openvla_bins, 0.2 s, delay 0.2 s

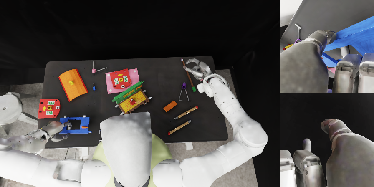R 267 -164 1112, -88 -23 41, -47 57 -67, 34, tips -43 -71 201, -39 -112 199, -20 -74 103, 1 -77 96, 20 -84 87. L -422 226 1134, 34 37 87, 0 -92 39, 17, tips -42 80 196, -41 106 197, -20 74 102, 0 76 96, 18 82 86. Camera 1217, 1 -33 -94

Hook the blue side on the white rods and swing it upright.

128 128 128 128 128 128 98 128 128 128 128 127 128 128 128 128 128 128 128 128 128 128 134 121 124 124 132 123 0 128 128 128 128 128 128 128 128 128 128 128 128 128 128 128
